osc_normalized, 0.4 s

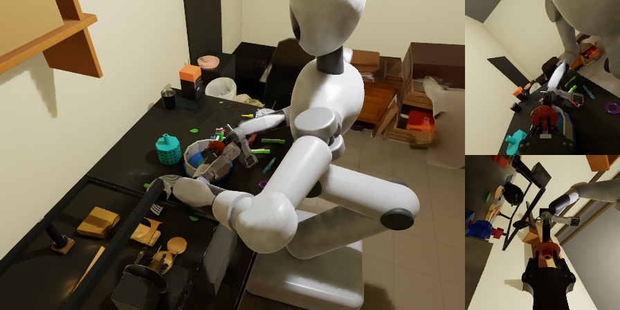R 346 72 187, 14 92 37, -63 -20 75, 38. L 345 106 197, 8 -97 -23, -77 9 -63, 12. Camera 44 879 976, 21 -69 -69, -96 -29 0

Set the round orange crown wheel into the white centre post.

[-0.001, -0.001, 0.003, 0.000, 0.000, 0.000, 0.04, 0.000, 0.000, 0.000, 0.000, 0.000, 0.000, 1.00]
